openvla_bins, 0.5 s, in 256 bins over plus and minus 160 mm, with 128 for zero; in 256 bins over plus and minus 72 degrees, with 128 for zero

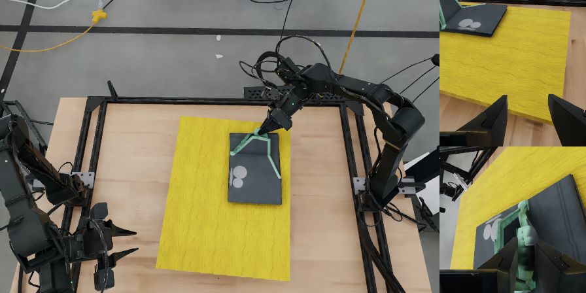R 124 -45 981, -70 67 25, 8 -28 96, 12. L -210 229 789, 81 5 58, 22 90 -38, 33. Camera 1040, 0 -42 -91

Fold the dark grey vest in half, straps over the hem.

139 112 128 128 128 129 95 128 128 128 128 128 128 109
